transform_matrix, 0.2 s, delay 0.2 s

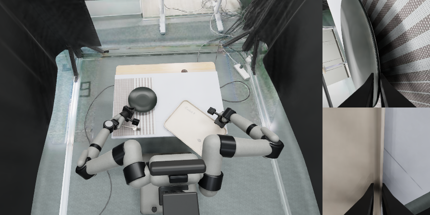R 301 -362 17, 0 2 -100, 72 -69 -2, 10. L 441 213 39, 62 -54 -56, -42 37 -83, 8. Camera -37 54 1235, 37 -2 -93, -7 -100 0
right matrix: 0.694 0.720 -0.001 0.301 0.720 -0.694 0.022 -0.362 0.016 -0.016 -1.000 0.017; gripper: 0.010
left matrix: -0.658 -0.421 0.625 0.441 -0.753 0.372 -0.543 0.213 -0.004 -0.827 -0.561 0.039; gripper: 0.008

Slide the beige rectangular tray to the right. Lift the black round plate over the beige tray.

right matrix: 0.662 0.750 0.000 0.316 0.750 -0.662 0.006 -0.414 0.005 -0.004 -1.000 0.015; gripper: 0.000
left matrix: -0.660 -0.426 0.620 0.439 -0.752 0.370 -0.546 0.213 0.003 -0.826 -0.564 0.037; gripper: 0.000
